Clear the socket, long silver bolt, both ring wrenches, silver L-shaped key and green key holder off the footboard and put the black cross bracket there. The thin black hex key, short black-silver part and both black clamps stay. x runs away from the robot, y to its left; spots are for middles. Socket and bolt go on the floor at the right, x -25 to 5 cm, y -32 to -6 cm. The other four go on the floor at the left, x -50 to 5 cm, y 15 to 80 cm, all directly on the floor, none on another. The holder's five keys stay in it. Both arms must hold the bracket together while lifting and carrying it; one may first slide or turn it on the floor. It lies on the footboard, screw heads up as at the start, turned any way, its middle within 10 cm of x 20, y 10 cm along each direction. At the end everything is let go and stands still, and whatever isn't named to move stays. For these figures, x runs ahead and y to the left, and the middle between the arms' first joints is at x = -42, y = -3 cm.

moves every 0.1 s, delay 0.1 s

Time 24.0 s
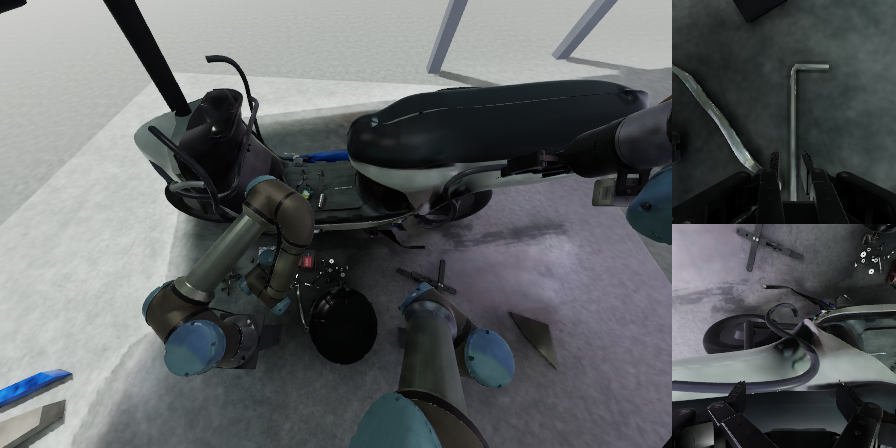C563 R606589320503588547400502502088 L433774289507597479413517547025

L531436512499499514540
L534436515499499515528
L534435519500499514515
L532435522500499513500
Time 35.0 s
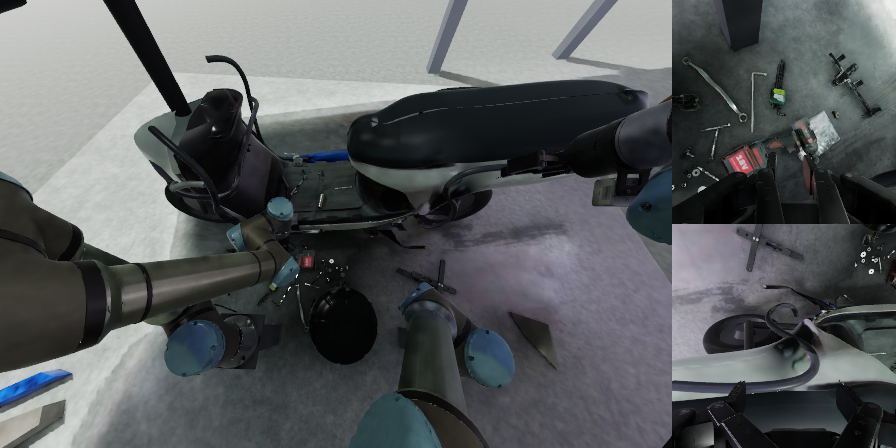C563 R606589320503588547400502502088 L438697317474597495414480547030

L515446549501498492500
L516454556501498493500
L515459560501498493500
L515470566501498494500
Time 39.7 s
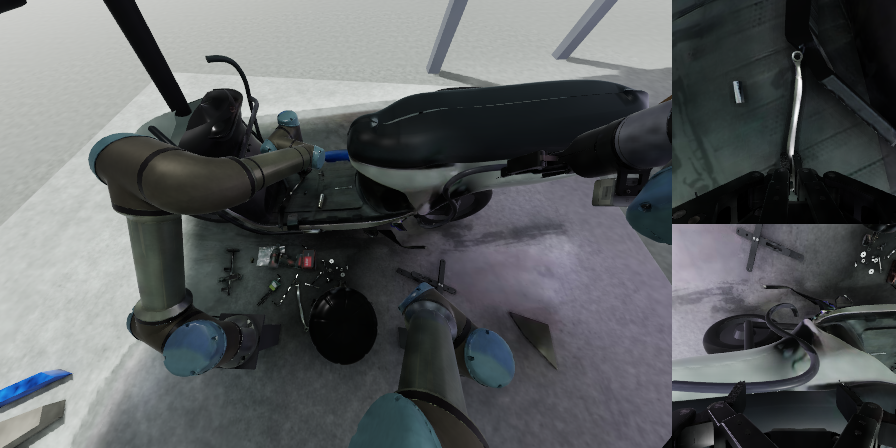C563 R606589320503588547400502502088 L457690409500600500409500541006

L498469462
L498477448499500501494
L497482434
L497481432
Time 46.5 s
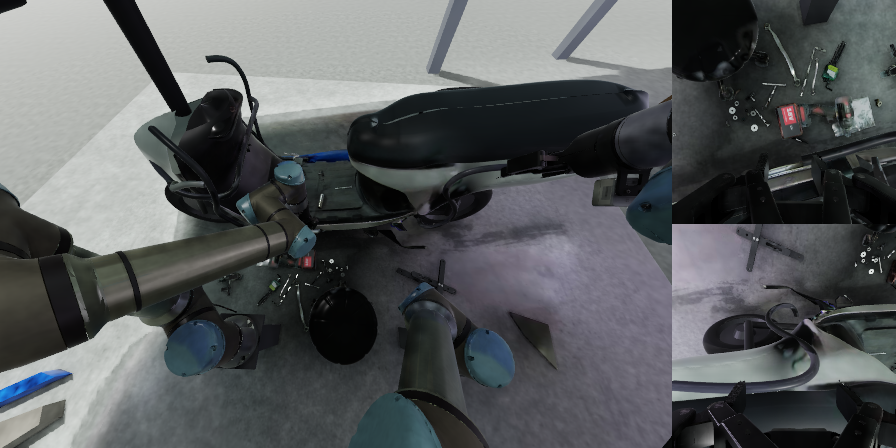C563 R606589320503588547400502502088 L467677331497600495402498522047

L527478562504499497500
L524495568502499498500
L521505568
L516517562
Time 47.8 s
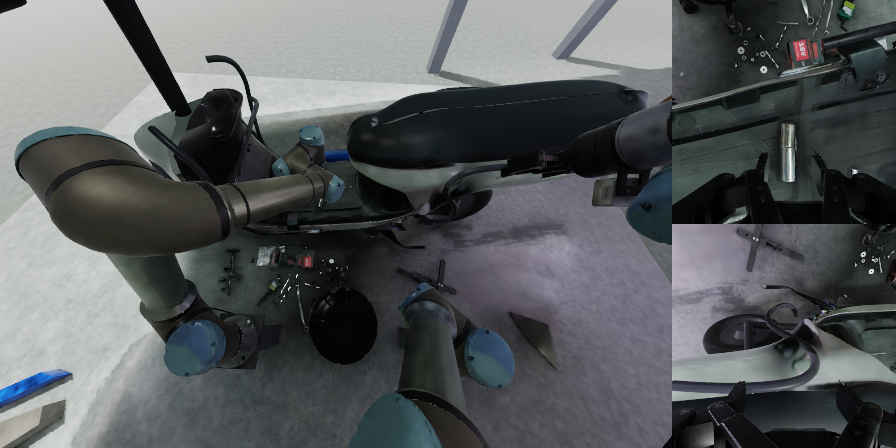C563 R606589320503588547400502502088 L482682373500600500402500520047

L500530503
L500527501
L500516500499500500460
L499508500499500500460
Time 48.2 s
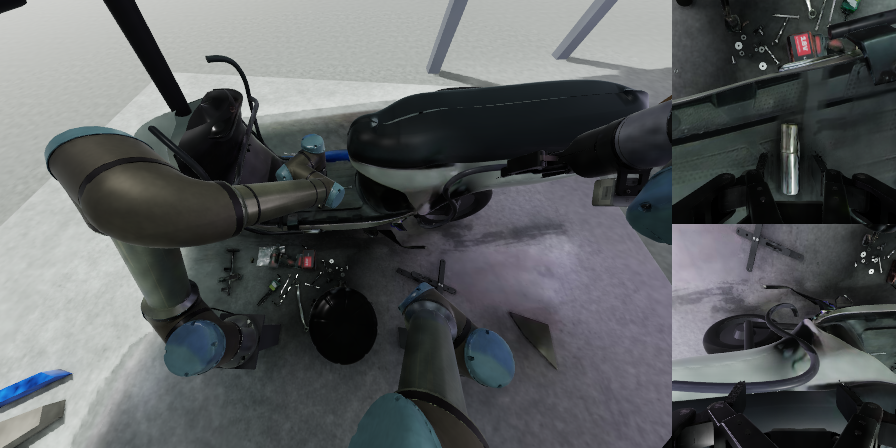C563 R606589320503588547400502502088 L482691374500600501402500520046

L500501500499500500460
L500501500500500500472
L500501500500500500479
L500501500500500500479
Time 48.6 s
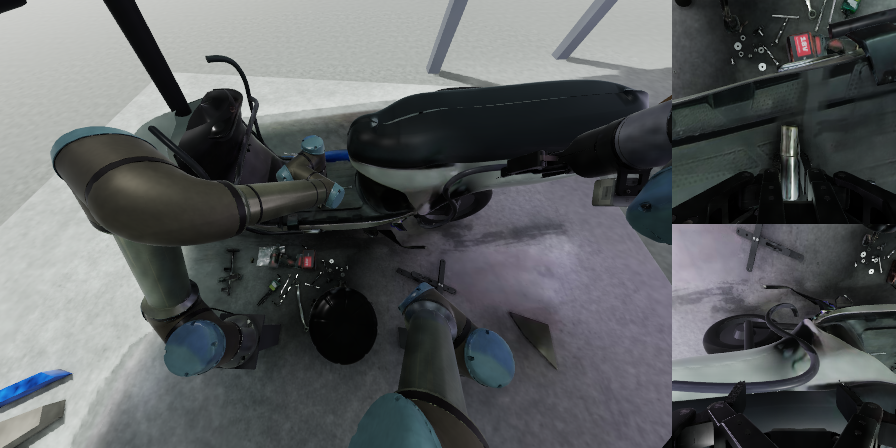C563 R606589320503588547400502502088 L482692374500600500402500520021

L500500500500500500479
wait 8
L500489500
L500477500
L505462494500503500490
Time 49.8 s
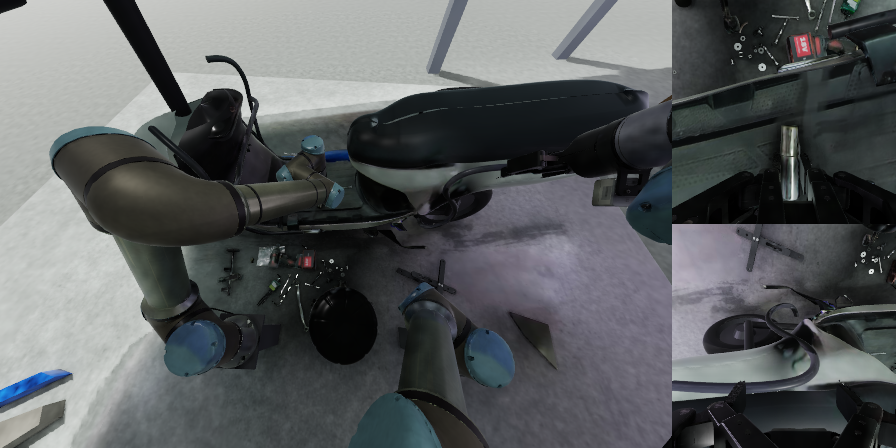C563 R606589320503588547400502502088 L482690374500600500402500520021

L509456487501506500490
L520460470501513500490
L526466459501518500490
L535484446500525501490
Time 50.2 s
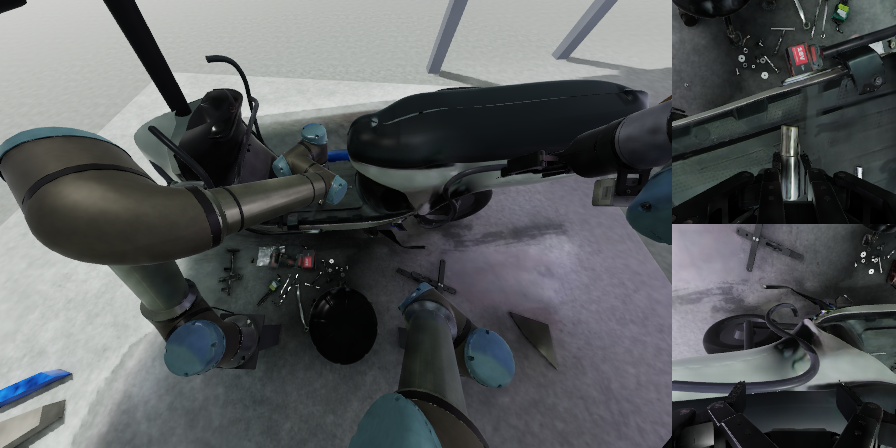C563 R606589320503588547400502502088 L486676367500600500404500529021

L539495442500528501490
L541517442500529501490
L539528447500528501490
L536544454500525501490
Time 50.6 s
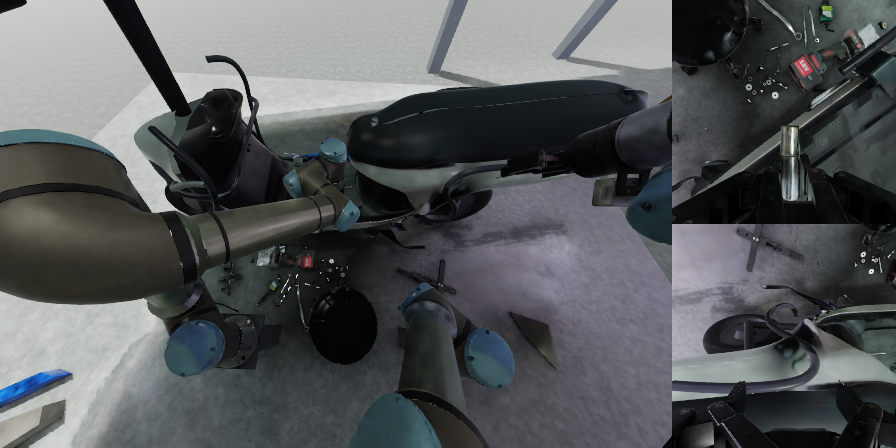C563 R606589320503588547400502502088 L499677347498600500420499560021

L534551458500524501490
L531559463500522501490
L529560466500522501490
L527564469500521501490
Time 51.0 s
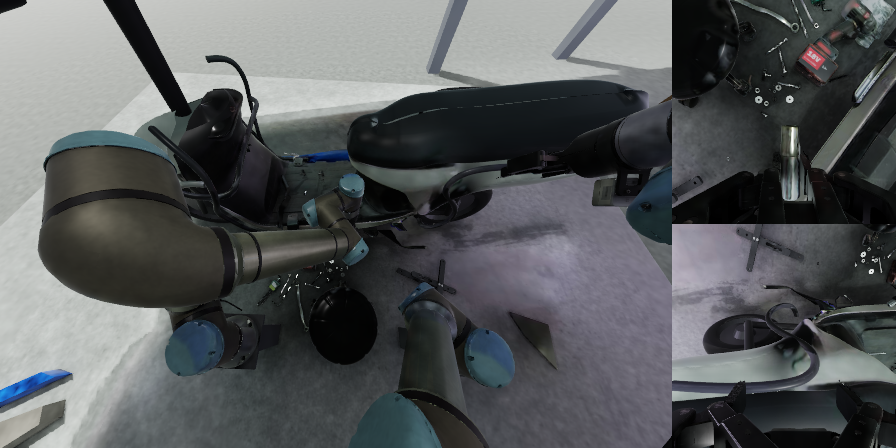C563 R606589320503588547400502502088 L512695332497600501441498581021

L526564471500521501490
L525566474499521501490
L525567476499521501490
L524568478499521501490
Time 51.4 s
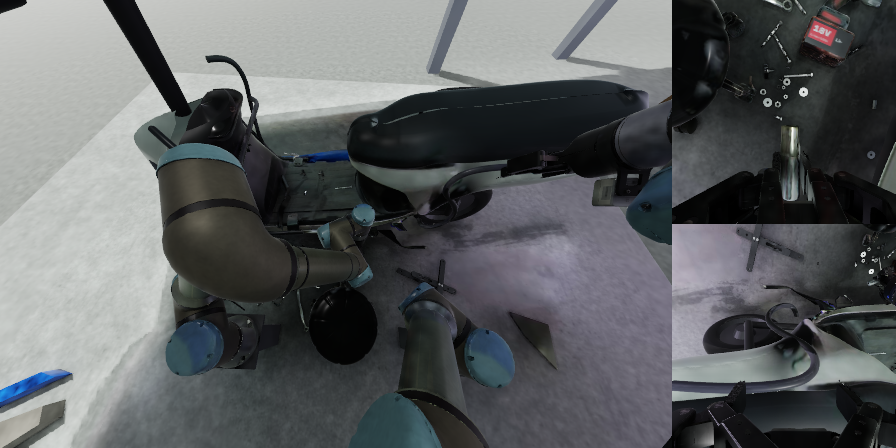C563 R606589320503588547400502502088 L521719321496600501464498593021

L524569480500521501490
L522570484500522501490
L522571486499522501490
L520571489499522501490
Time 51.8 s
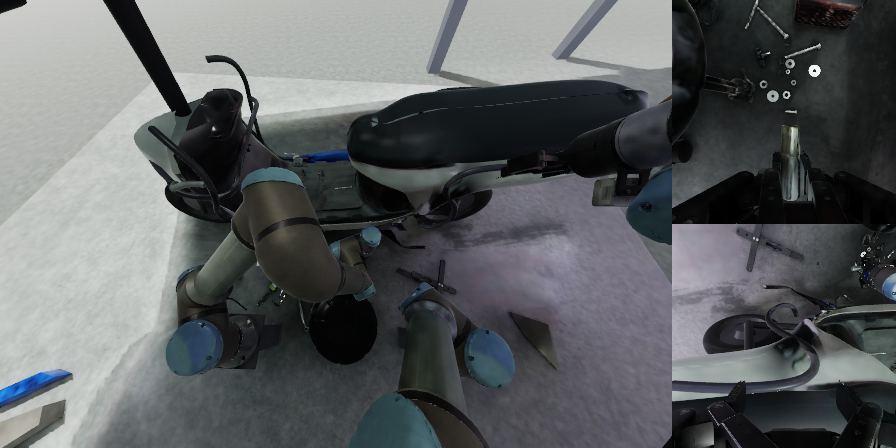C563 R606589320503588547400502502088 L529744314495600501491498600021

L519572490499521501490
L514568494499516501490
L510563497500512500490
L504547499500505500490
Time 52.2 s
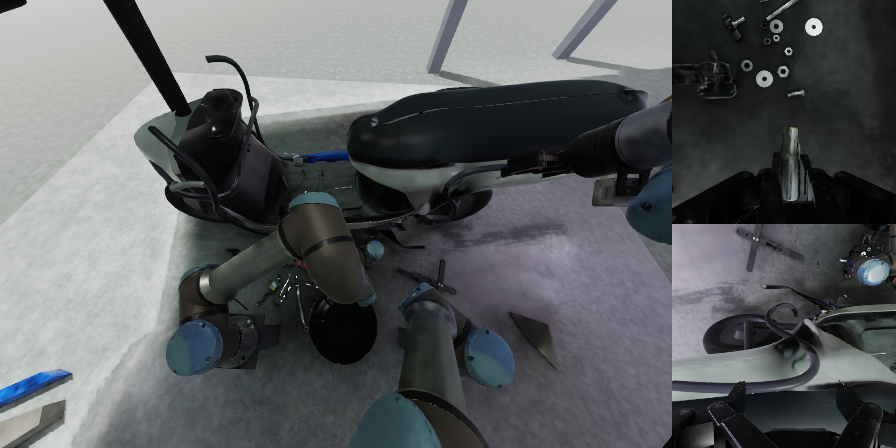C563 R606589320503588547400502502088 L535770311494600501514500599021

L502536499
L501518500
L502508500
hold
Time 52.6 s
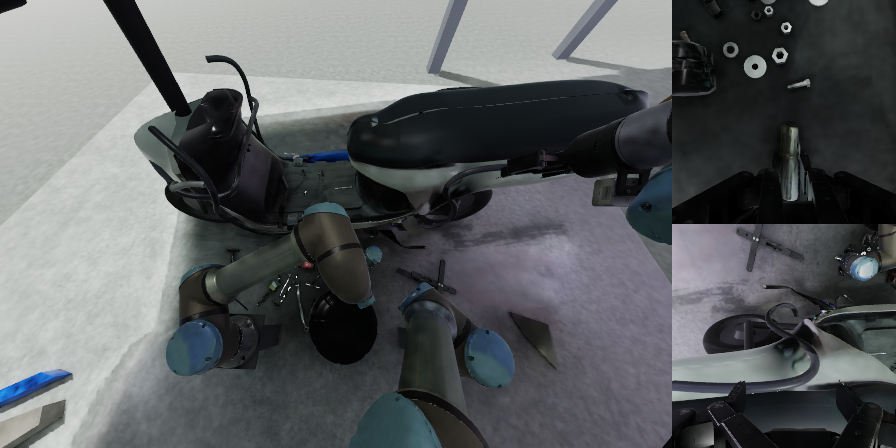C563 R606589320503588547400502502088 L535782311494600502518500598021

hold
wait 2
L501500500500500500519
L500500500500500500519
L500500500500500500519
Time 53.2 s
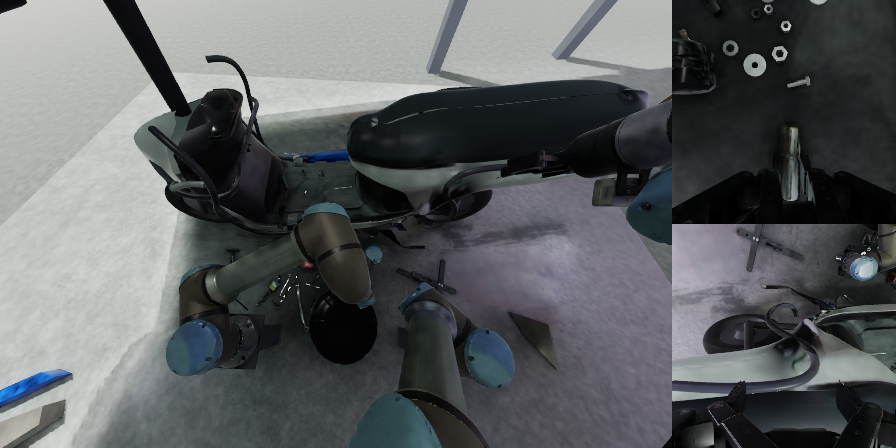C563 R606589320503588547400502502088 L536782311494600502518499598025

L499500500500500500511
hold
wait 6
L500483501
L499465501
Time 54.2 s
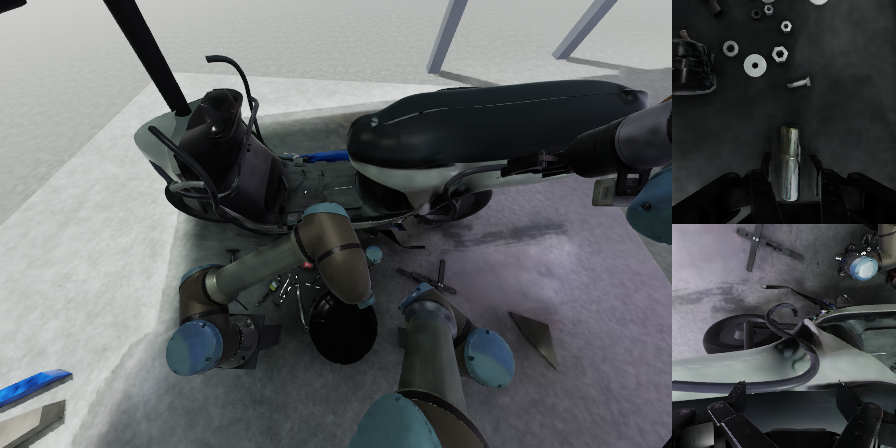C563 R606589320503588547400502502088 L535781311494600502517499598040

L493442502500494499494
L486433502500489499494
L478427504499482499494
L476427506499481500500
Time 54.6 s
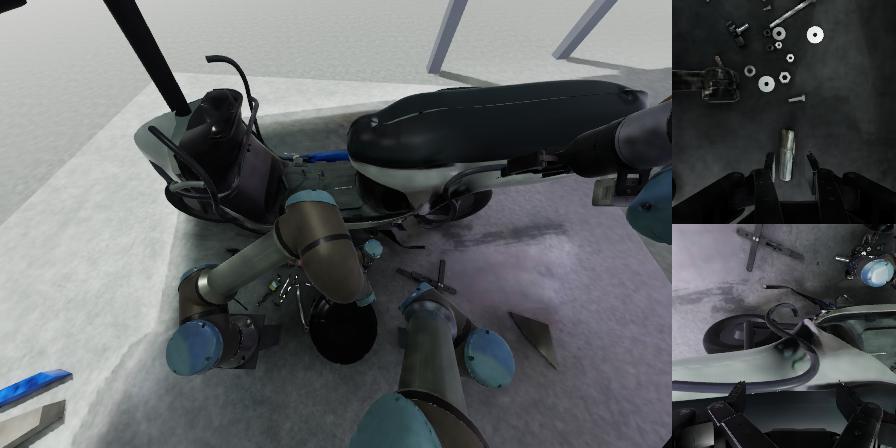C563 R606589320503588547400502502088 L532762311494600501509500600034

L473428509499479500500
L472428511499479500500
L469430515499478500500
L467431518499478500500
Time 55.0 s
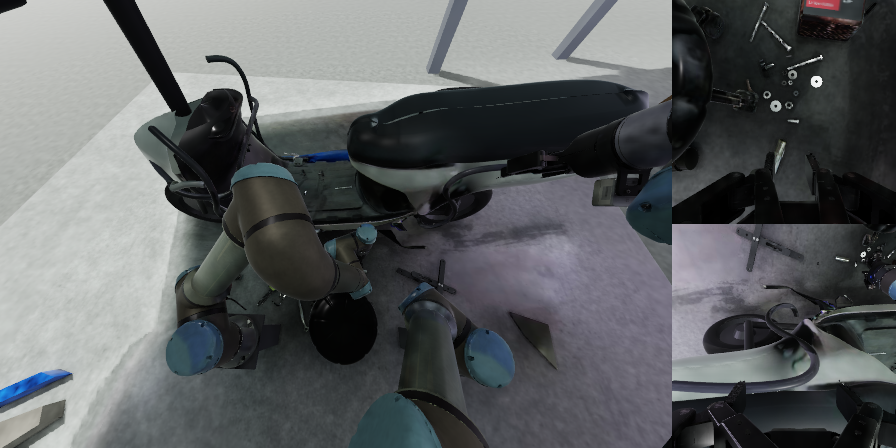C563 R606589320503588547400502502088 L522736315494600498483501599034

L466434523499478500500
L465436526498479500500
L464439530498479500500
L463440532498478501500
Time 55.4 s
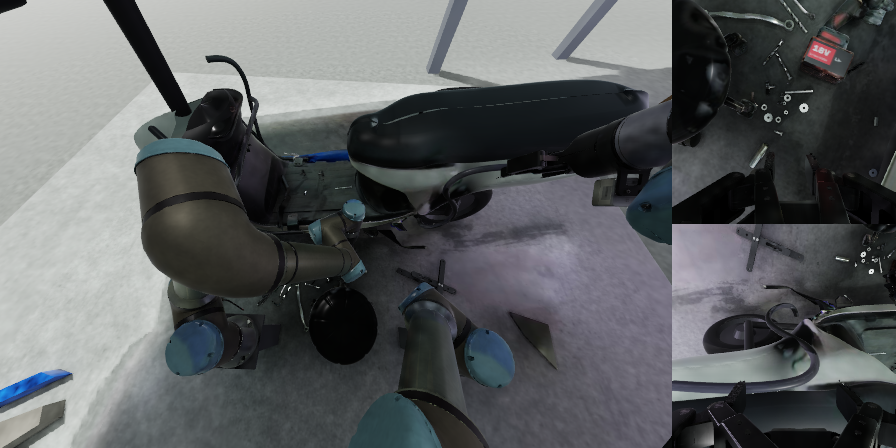C563 R606589320503588547400502502088 L509712323495600495457503590034

L462442536498478501500
L461444538498478501500
L461446541498479501500
L461446542497479502500
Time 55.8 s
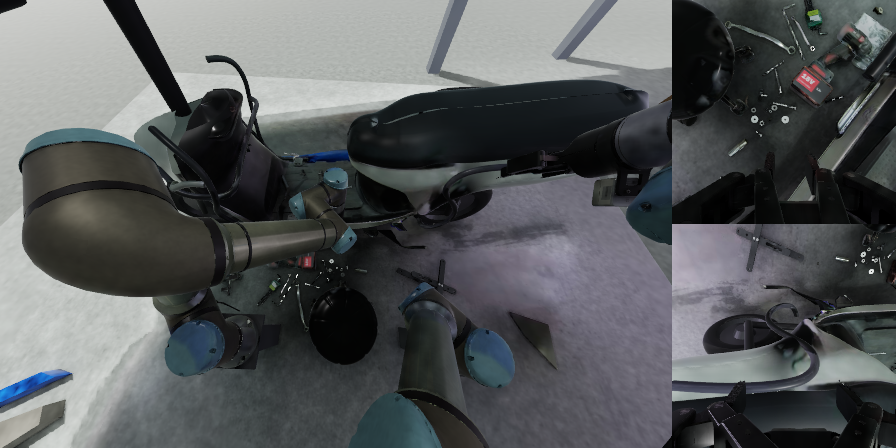C563 R606589320503588547400502502088 L495692336495599491434504575034

L460449544497479502500
L459452546497478502500
L458461551498477502500
L457468555497476503500
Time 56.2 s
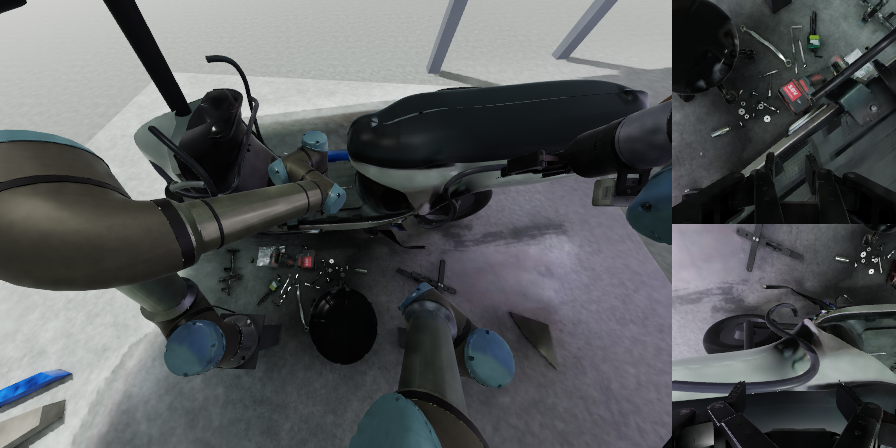C563 R606589320503588547400502502088 L480674352496599486416504554034

L459488560497477504500
L461502563497478504500
L470521558498482503500
L476530551498486502500
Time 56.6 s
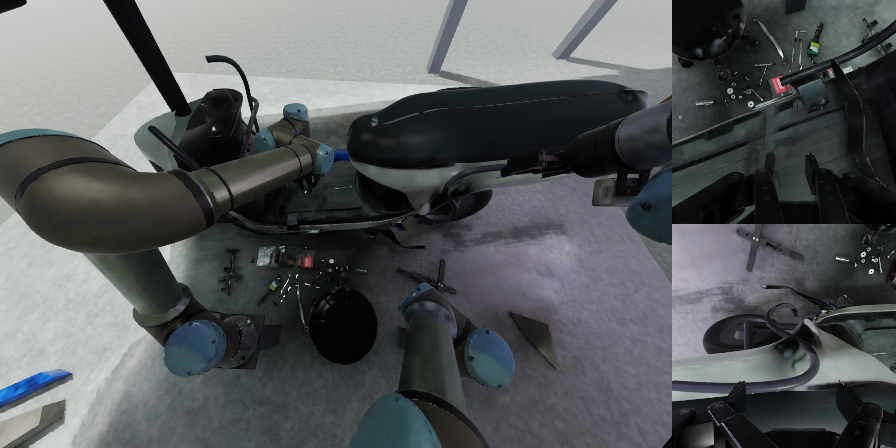C563 R606589320503588547400502502088 L466670374496598481404502529034

L488536534499492501500
L494535524499496501500
L499522510
L500509506
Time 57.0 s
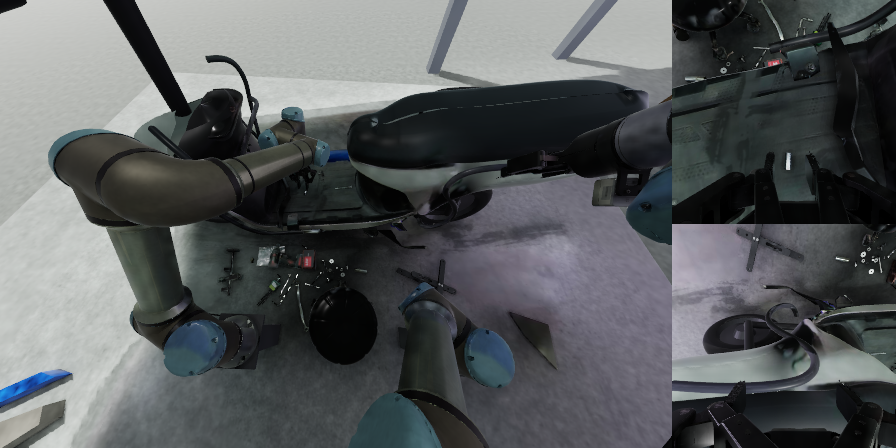C563 R606589320503588547400502502088 L461682386496598479402500519034

hold
hold
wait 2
L500511501501503500500
L501522501501506500500
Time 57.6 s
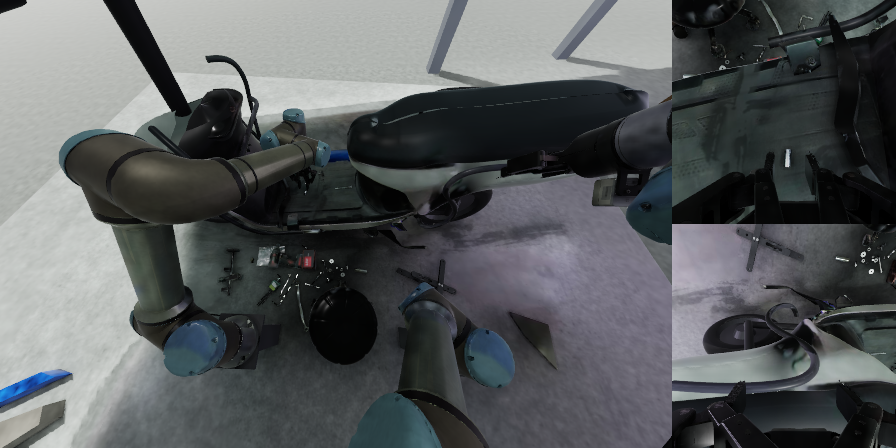C563 R606589320503588547400502502088 L461684387496598479402500519034

L501526500500506500500
L501522499500503500500
L500514499
L500510499
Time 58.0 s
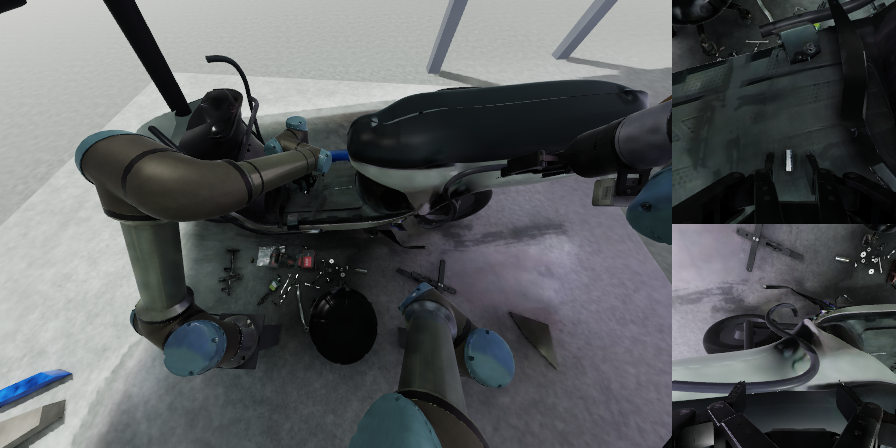C563 R606589320503588547400502502088 L461691387495598480403500524034

L501505499
L501503499
L500501499500501500466
L500501499500500500466
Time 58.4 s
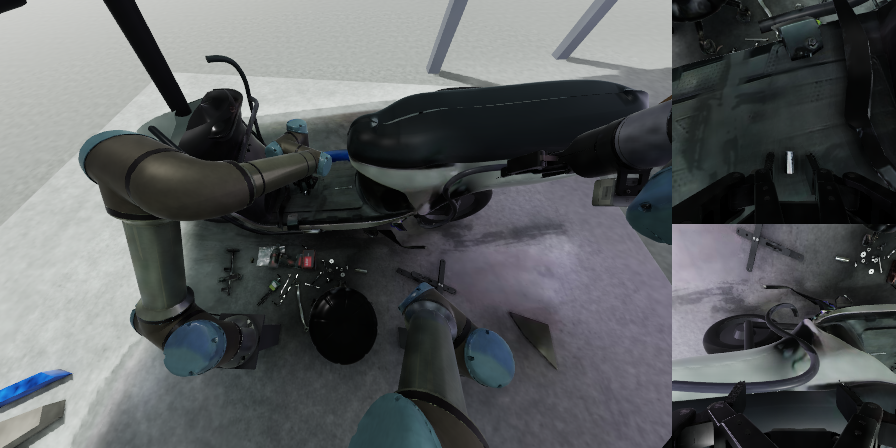C563 R606589320503588547400502502088 L462693387495598480403500524033

L500501499500500500468
L500500499500500500485
L500500499499501500490
L500500499499501500490
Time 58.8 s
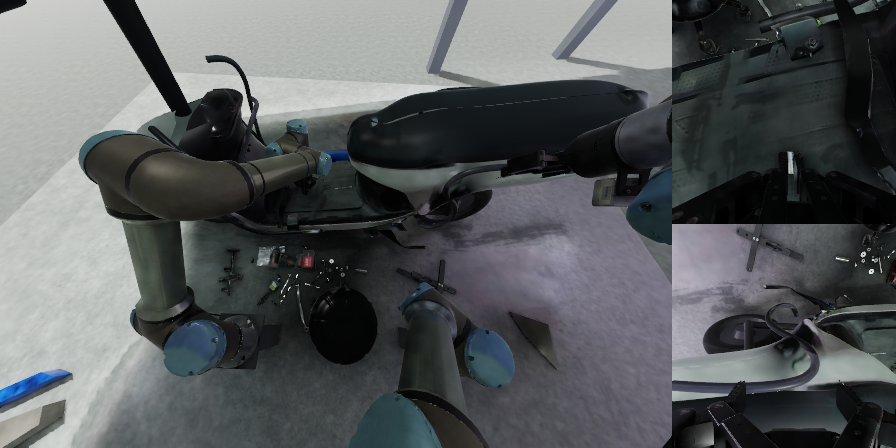C563 R606589320503588547400502502088 L461693387495598480403500524009

L500500500500500500490
hold
hold
hold
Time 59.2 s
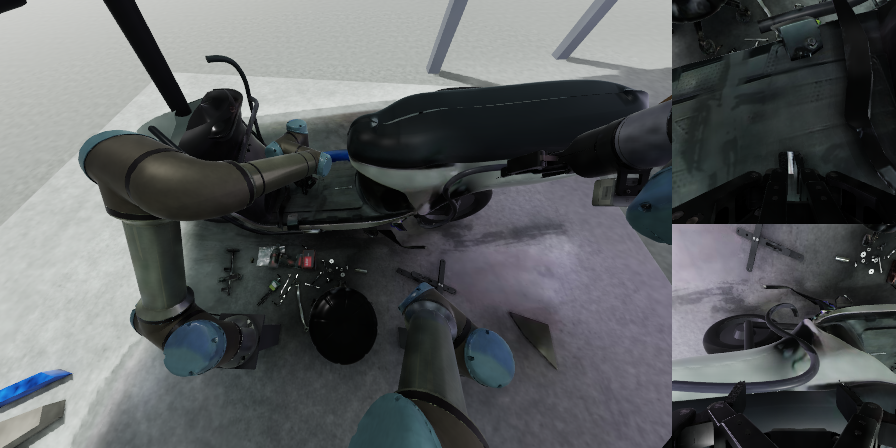C563 R606589320503588547400502502088 L462693387495598480403500525009

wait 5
L499492500500502500490
L498484500500505500490
L494483501501512500490
L492488503501517500490
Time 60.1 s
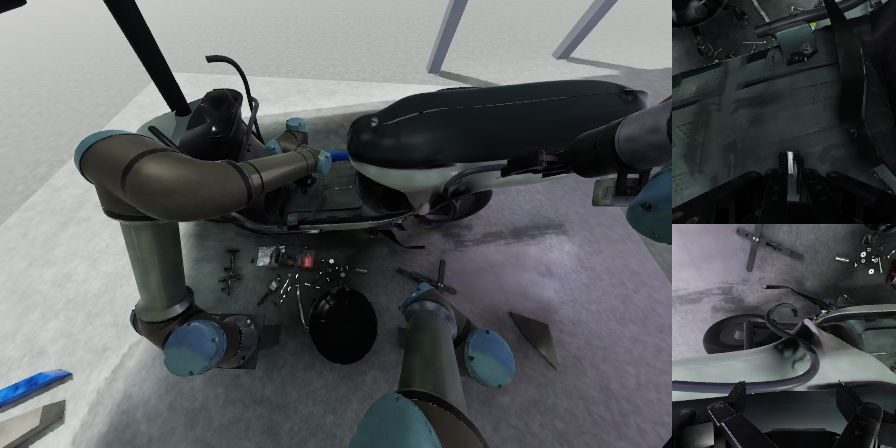C563 R606589320503588547400502502088 L461690387494598480404500528009

L488495503501523499490
L486498503501526499490
L485498503501528499490
L484499503501528501490
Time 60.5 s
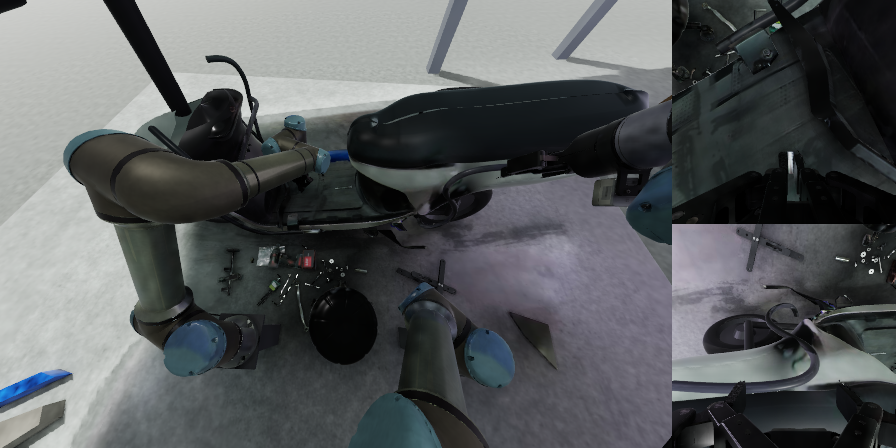C563 R606589320503588547400502502088 L457689388490598484416500554009

L485499503500528501490
L485500503500527501490
L489505503499522500490
L490509502499518501490
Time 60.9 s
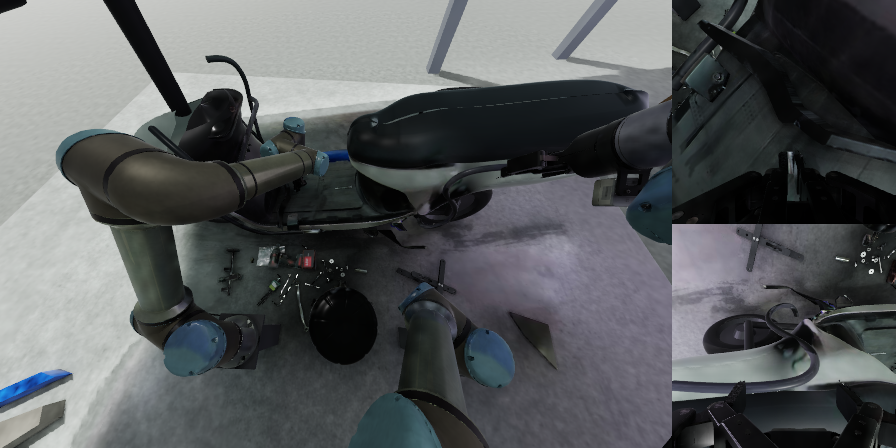C563 R606589320503588547400502502088 L451689389484598488439500579009

L494512502500510500490
L496514500500505500490
L500509500
L500504500
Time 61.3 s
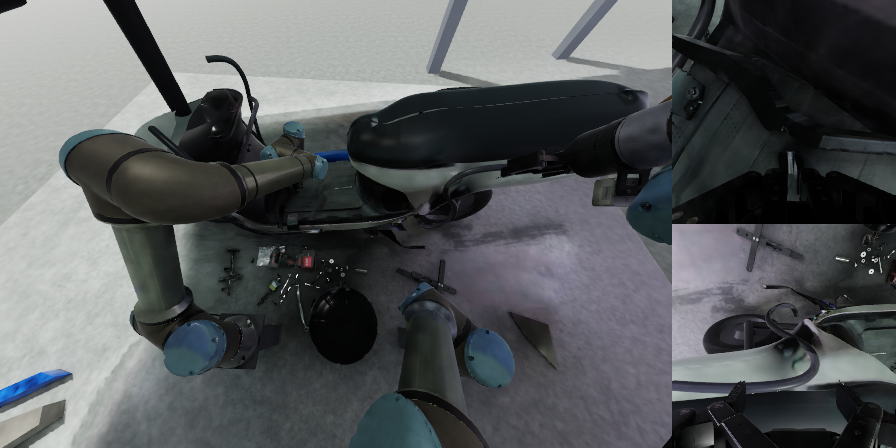C563 R606589320503588547400502502088 L449693389482598490450500586009

hold
hold
L500500501500500500514
L500500501500500500512
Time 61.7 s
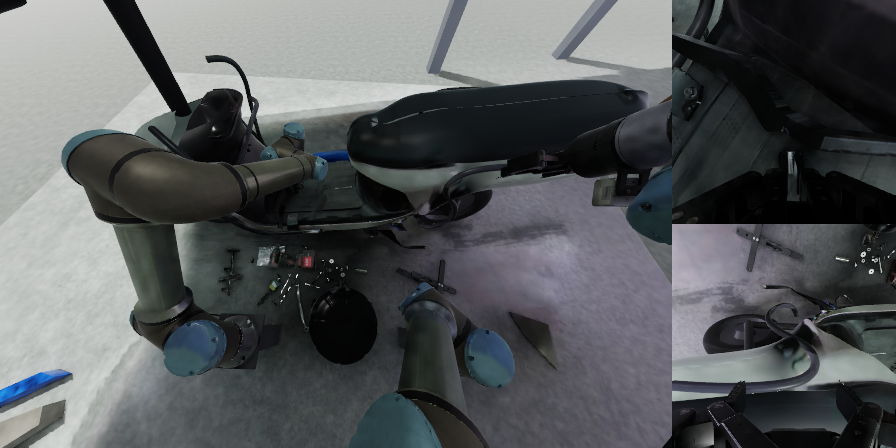C563 R606589320503588547400502502088 L449693389482598490450500586009

L500500501500500500512
hold
hold
hold
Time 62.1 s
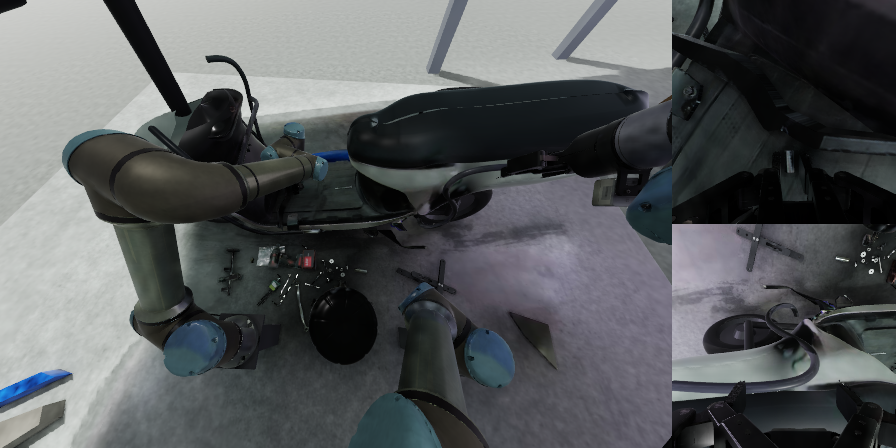C563 R606589320503588547400502502088 L449693389482598490450500586021

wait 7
L501483499
L502466499
L516448497501505493509
L530443494501508487509
L548444491503514480508
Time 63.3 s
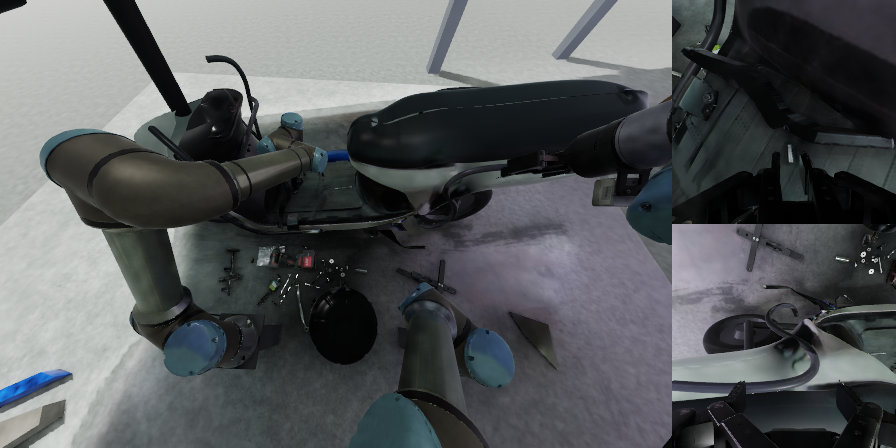C563 R606589320503588547400502502088 L452681389486599490452502588026

L557449490503515478500
L568462494506519476500
L572472497507519477500
L574496504509519480500
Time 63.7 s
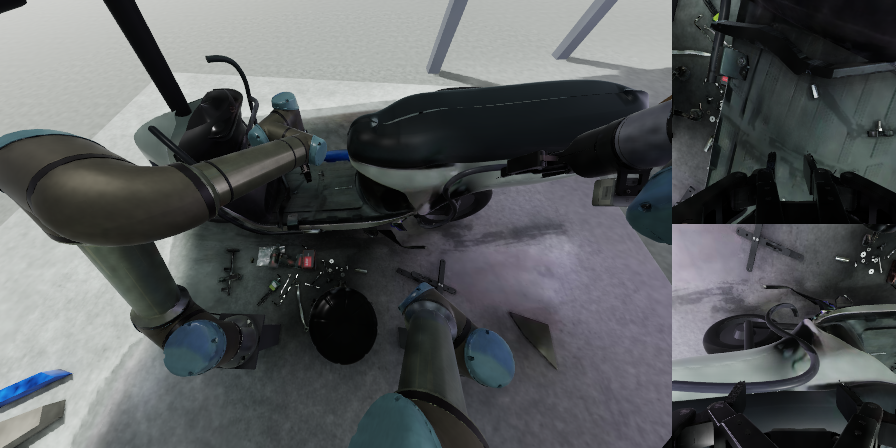C563 R606589320503588547400502502088 L473665386512599495472508596030

L572513508508517483500
L560533511507514488500
L549538512505510492500
L528539512504506496500
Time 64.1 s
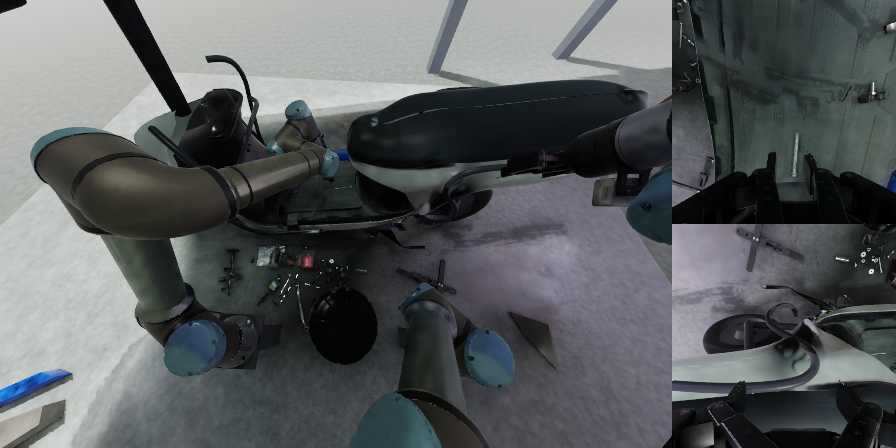C563 R606589320503588547400502502088 L497670389532595500493502600030

L516536512502503498500
L504522507
L501510503
hold
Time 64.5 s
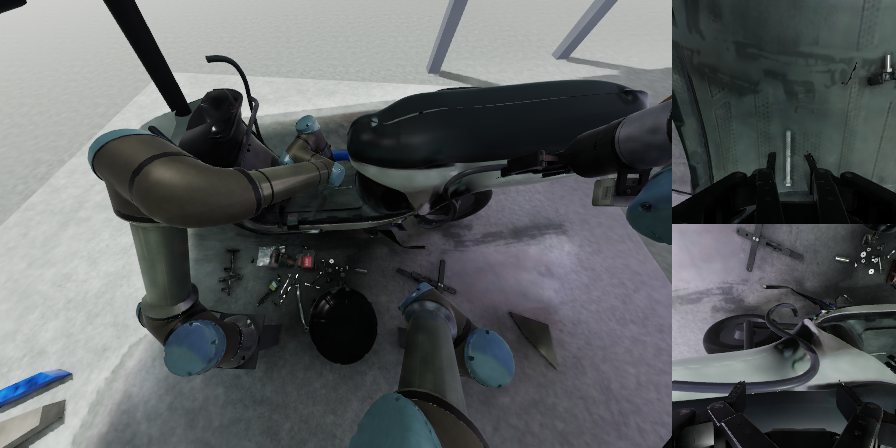C563 R606589320503588547400502502088 L503681392534594501497500600030

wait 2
L501509500
L501519499
L500525499499499500500
L500524498
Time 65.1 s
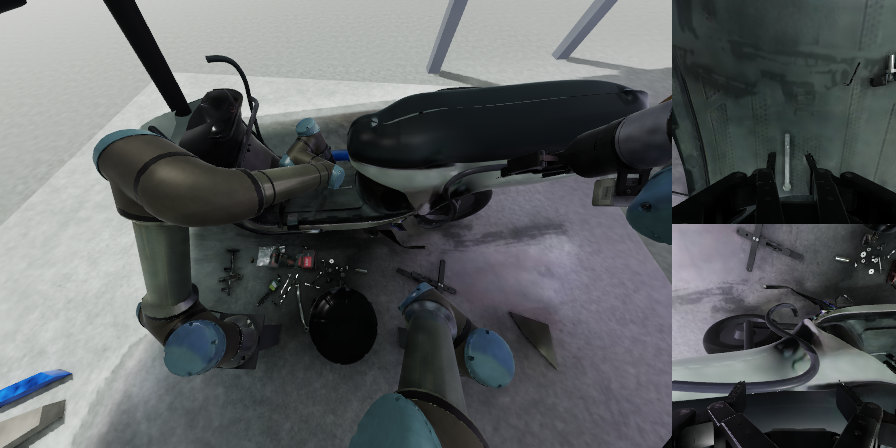C563 R606589320503588547400502502088 L503684392534594501497499600030

L500517499
L500513499
L500507499
L500505499
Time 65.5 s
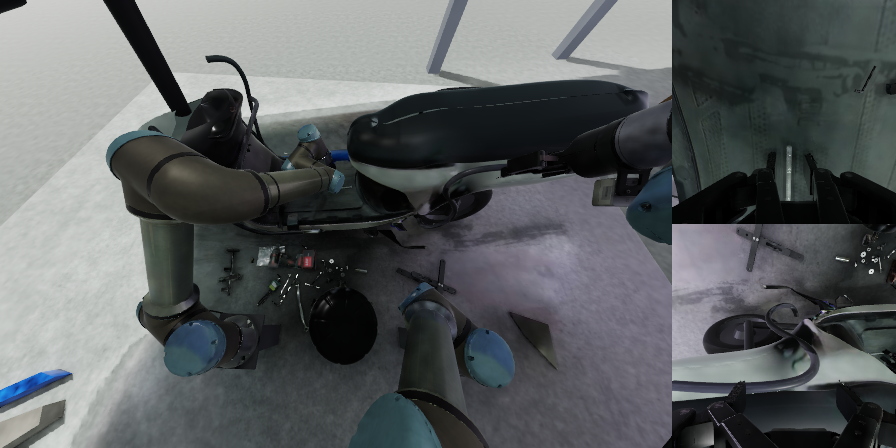C563 R606589320503588547400502502088 L503690392534594501497500600030

L500503499500500500470
L500502499500500500470
L500501499500500500471
L500501500500500500488
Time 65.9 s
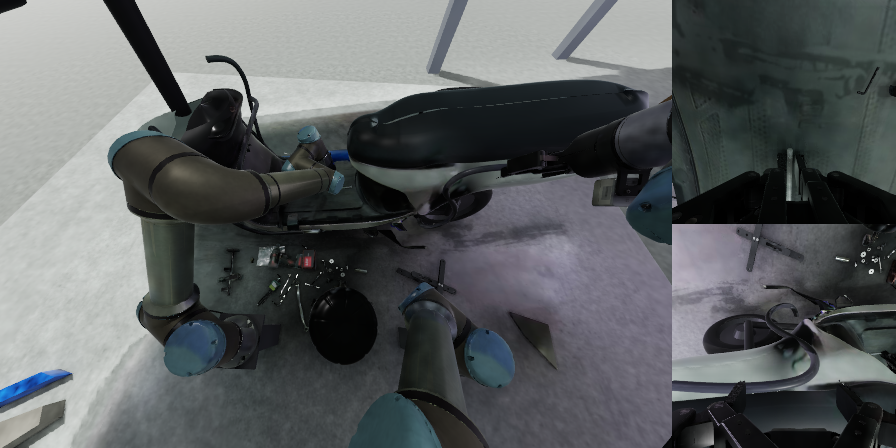C563 R606589320503588547400502502088 L503690392534594501497500600008

hold
hold
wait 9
R505511497500503503465 L499488499
R509522494499506506465 L499476499
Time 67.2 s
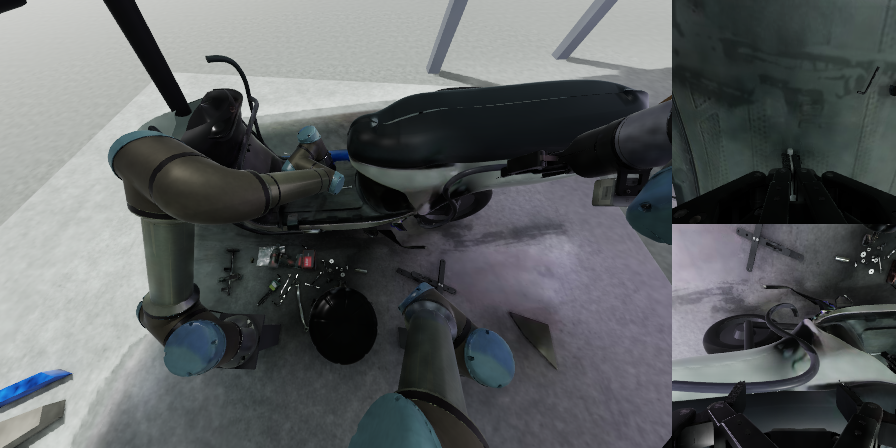C563 R607590320503588547400502502087 L503690392534594501497500600004

R516541489498511510466 L491464493500501501496
R520551487497513513483 L484462489
R525562484497516515500 L467470473499502502497
R526565483497517516500 L456479462499503503496
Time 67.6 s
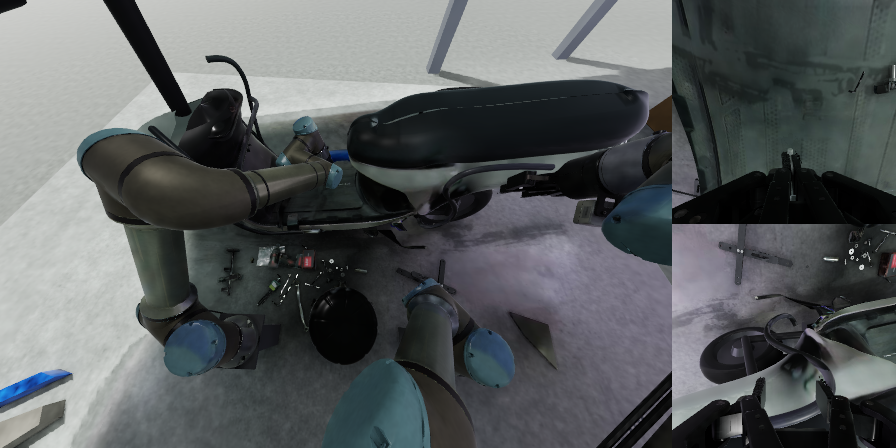C563 R612604316497589545402489516053 L499680389533594500498501600004

R527568482496518516500 L453488447498505504497
R527567483495518516500 L457492440499505503497
R528567483494518517500 L474502432499505503496
R527567483494518517500 L488510429500504502496
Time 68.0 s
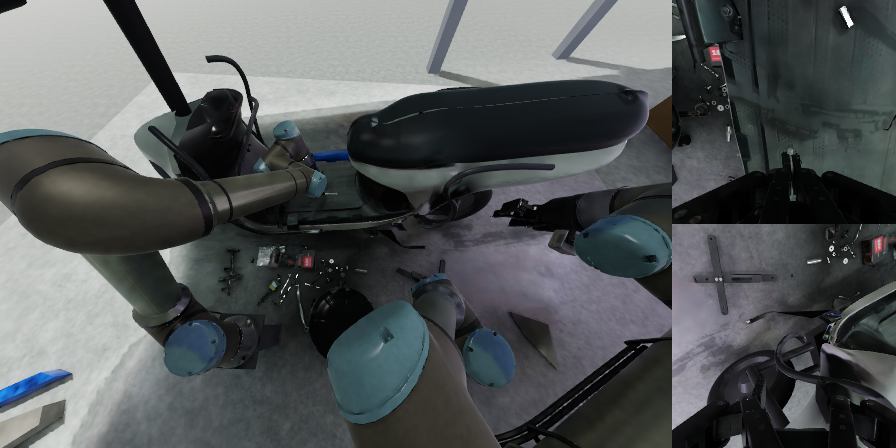C563 R622628310489590542412471538053 L483676370529596496503503600004

R527567483494518516500 L512522432500503501497
R527568483493518515500 L524527436500502500497
R527568482492518515500 L539533444501502500497
R527568482492518516500 L543535448
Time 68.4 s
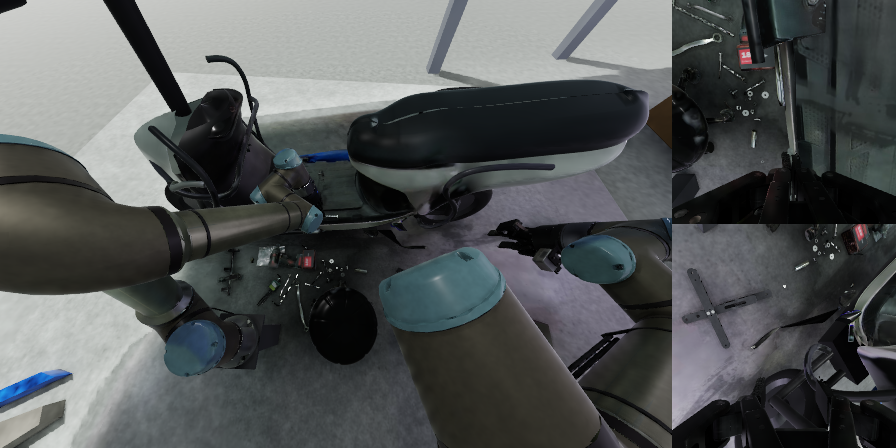C563 R632653304480590538430459559053 L487684345528596495507504600004

R526567482492518516500 L545541455501502499497
R527568482491518516500 L545546458
R526568482490518515500 L542553465501502499497
R527568483490518515500 L540558469501502499497
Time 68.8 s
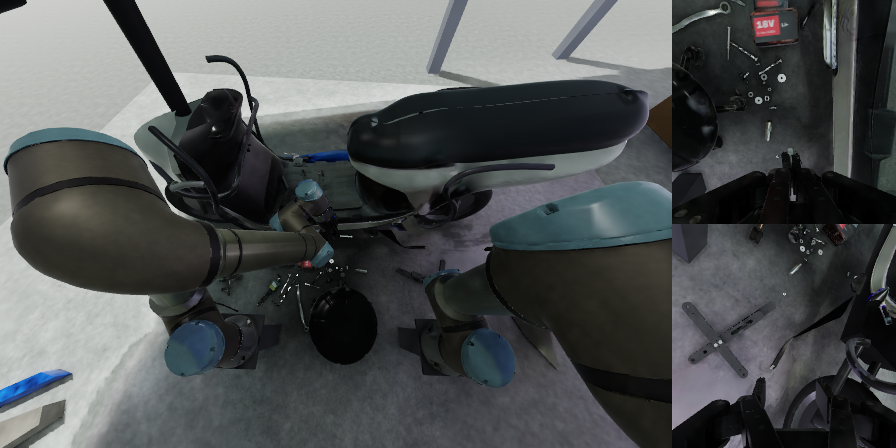C563 R642677297470589535454455577053 L503699328529596495509503600003

R526568483490518514500 L535565477
R527567482489518514500 L532568483501502499497
R527567482489518514500 L528571492501502499497
R528567482488518514500 L525572497501503499497
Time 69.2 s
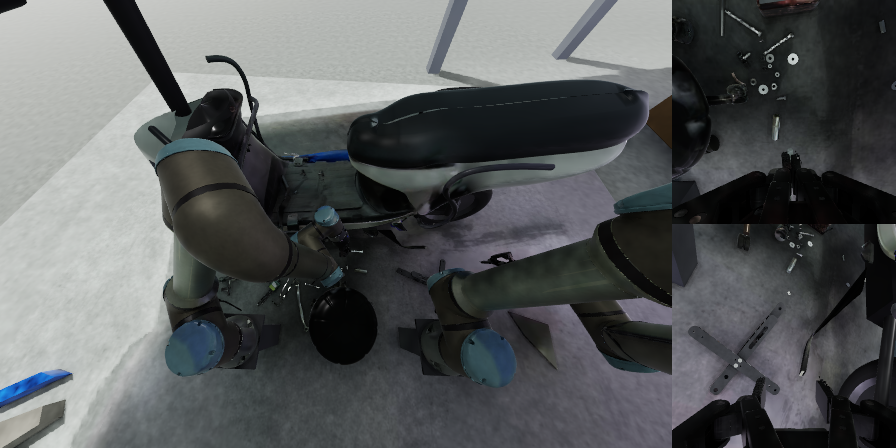C563 R651702291462587531481460590053 L516723320530595495511501599003

R525569484488517514500 L521574504
R524569484487517513500 L519574507500503499497
R520571486487517513500 L516575510501503499497
R518571487487516512500 L515575510501503499497
